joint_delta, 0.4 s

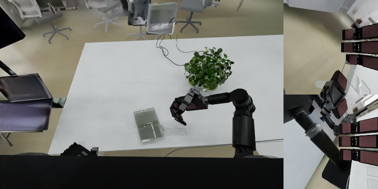R joints 121 -93 -69 -66 33 91 2, 440 -172 259, -6 99 14, -25 12 -96, 27, tips -21 93 159, -34 117 146, -39 139 124, -37 159 99. L joints 65 115 157 3 53 -108 66, 263 428 10, 71 28 -64, 27 -96 -11, 33, tips -22 -99 155, -25 -140 155, -39 -150 124, -39 -169 98. Torso joints 22. Base. Camera 110 -2 942, 57 3 -82, 2 -100 -2

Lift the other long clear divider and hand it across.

R500499499504499496499499t500500500i500500500m500500500r500500500 L556417415717648455623499t500500501i501500500m500500500r500500500 T506 B500500499
